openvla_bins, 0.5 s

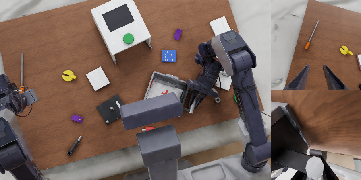R 219 58 1282, -40 85 36, 92 35 20, 15. L -390 33 1222, 4 -10 99, 90 -43 -8, 32. Camera 1342, 0 -15 -99

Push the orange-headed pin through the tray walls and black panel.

128 128 128 128 128 128 0 101 111 150 127 119 169 86
